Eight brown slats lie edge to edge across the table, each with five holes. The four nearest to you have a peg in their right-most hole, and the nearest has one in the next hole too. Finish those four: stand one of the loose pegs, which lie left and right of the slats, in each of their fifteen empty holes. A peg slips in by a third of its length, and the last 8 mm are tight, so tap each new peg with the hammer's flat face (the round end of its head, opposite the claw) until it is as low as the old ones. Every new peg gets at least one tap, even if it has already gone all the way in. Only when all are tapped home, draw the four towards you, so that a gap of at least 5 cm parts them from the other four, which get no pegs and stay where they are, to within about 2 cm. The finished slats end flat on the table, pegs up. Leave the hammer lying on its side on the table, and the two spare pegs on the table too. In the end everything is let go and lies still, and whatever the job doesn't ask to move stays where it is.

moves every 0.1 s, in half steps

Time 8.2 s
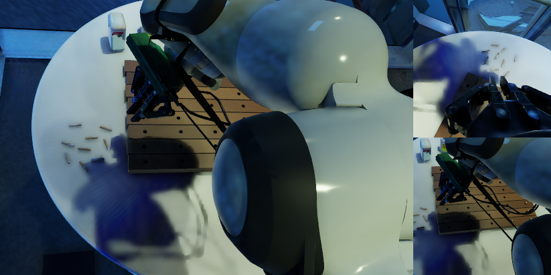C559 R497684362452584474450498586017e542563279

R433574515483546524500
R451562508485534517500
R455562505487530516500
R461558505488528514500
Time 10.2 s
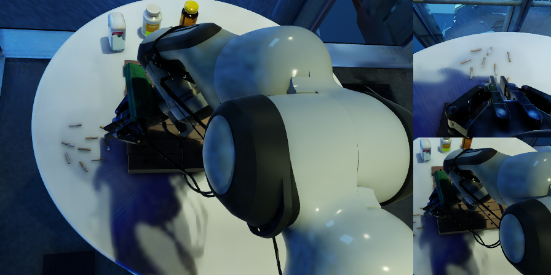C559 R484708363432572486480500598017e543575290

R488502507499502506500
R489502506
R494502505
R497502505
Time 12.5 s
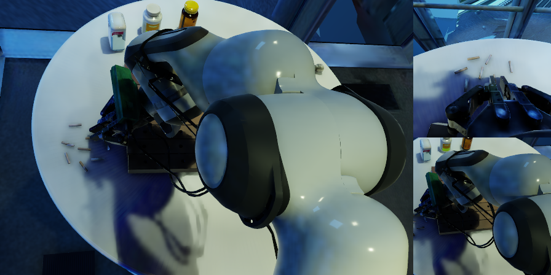C559 R475711363430569484478500597017e541580294

R504514499
R504512499502496496500
R504512499502496496500
R504510499
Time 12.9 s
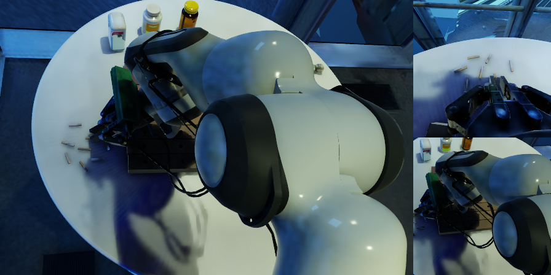C559 R476712363430569484477500597017e541581294

R504510499
R504508499
R504508499
R503506498
R503506498
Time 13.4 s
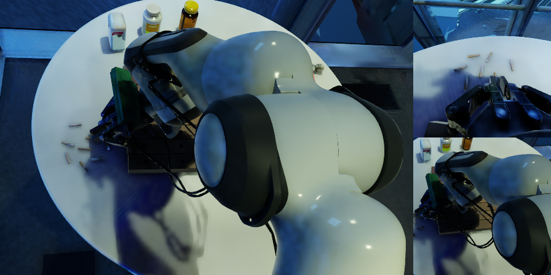C559 R476713363430570483476500597017e541581294

R502504499
hold
hold
hold
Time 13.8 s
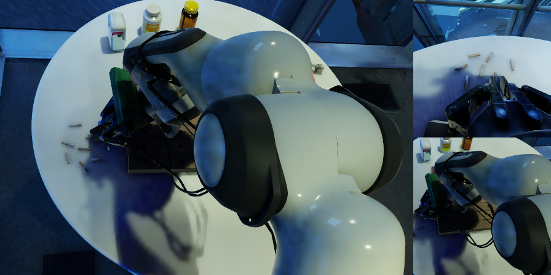C559 R476713363431570483476499597017e541581294

R502502499499500498483
R502502499499500498483
R502502499499500498484
R503502500499502498495
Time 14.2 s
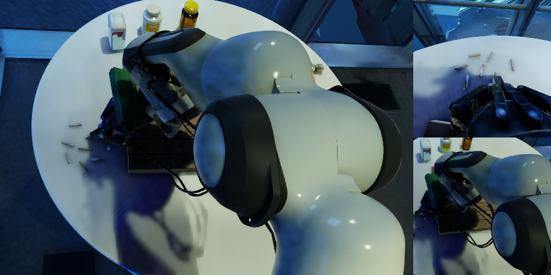C559 R476713363431570483475499597004e541581294

hold
hold
R503480500
R503458500
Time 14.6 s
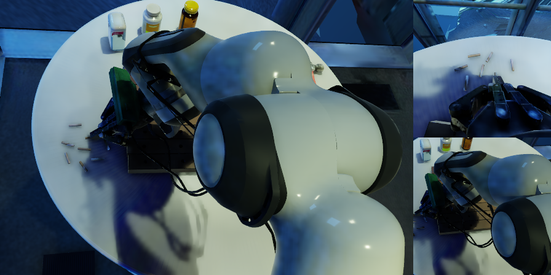C559 R476713363431571483476500597004e541580294

R503430500501500494496
R504402499503500488496
R510392497506498475496
R517394492508498465496
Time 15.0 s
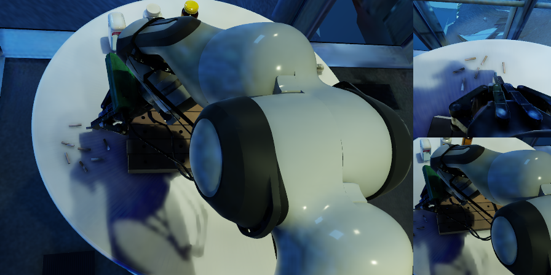C559 R476704367437576484476500597004e539576290

R524416489509498457496
R533438490511500453496
R538460490511500453496
R542472492511500453496
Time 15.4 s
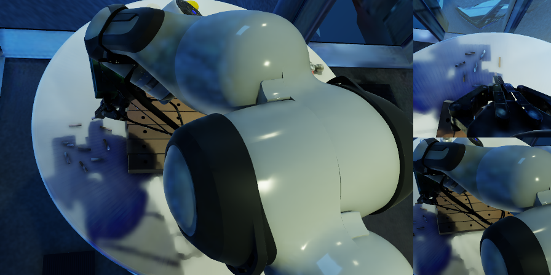C559 R480696368458590489475500597004e532568282

R545478495511500453496
R544480498511500453496
R543480499512500454496
R541480501512500454496
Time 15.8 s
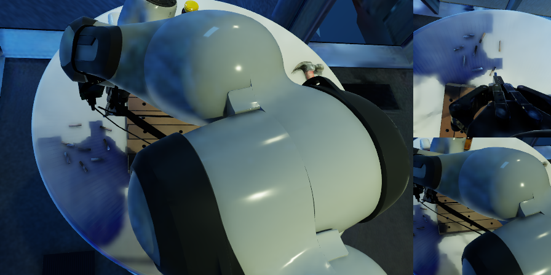C559 R485695370483598495474500597004e526566278

R540482502512500454496
R538482503512500454496
R538484506512500454496
R536484507511500453496
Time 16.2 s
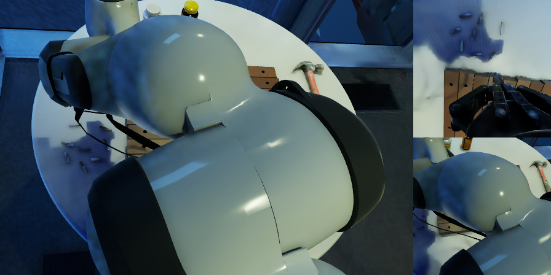C559 R490693372508600504473498596004e519566274

R539490507510500451496
R540494509509500450496
R541498511507502451496
R541502511507502451496
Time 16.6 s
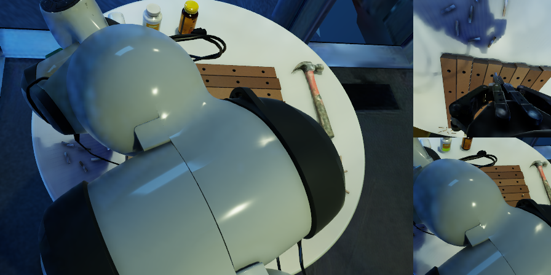C559 R494692374532594512472497596004e512569272

R541506513507502451496
R540508512507502454496
R537516511507502457496
R537520511506502459496
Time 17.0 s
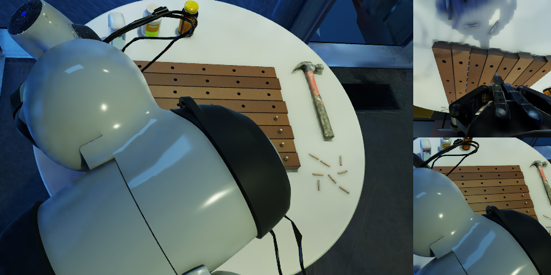C559 R498694377551584518471497596004e504575271

R535526508504504463496
R533528507501504469496
R528524503500504477496
R525520503498504481496
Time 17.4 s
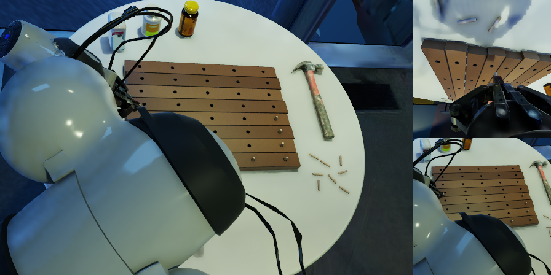C559 R500698378562575522470497595004e498581272

R523514500498504484496
R522512498497504487496
R519508495497504490496
R519510492495504491496
